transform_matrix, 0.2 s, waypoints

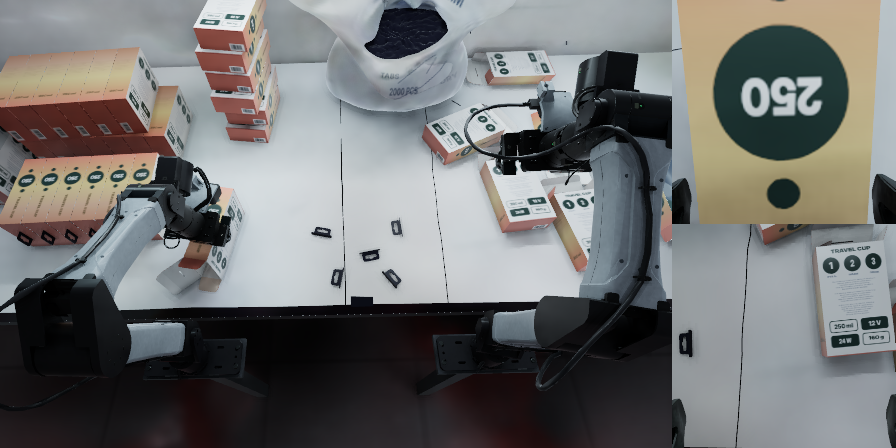R 278 -348 310, 47 3 -88, 3 -100 -2, 98. L 259 293 97, 25 -6 -97, -19 -98 1, 89. Camera -145 -9 851, 49 1 -87, -2 -100 -2
right matrix: 0.884 0.026 0.466 0.278 0.014 -1.000 0.028 -0.348 0.466 -0.018 -0.884 0.310; gripper: 0.098
left matrix: 0.949 -0.189 0.254 0.259 -0.181 -0.982 -0.056 0.293 0.260 0.007 -0.966 0.097; gripper: 0.089

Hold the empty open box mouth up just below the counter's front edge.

left matrix: 0.952 -0.189 0.239 0.259 -0.180 -0.982 -0.056 0.293 0.246 0.010 -0.969 0.094; gripper: 0.088
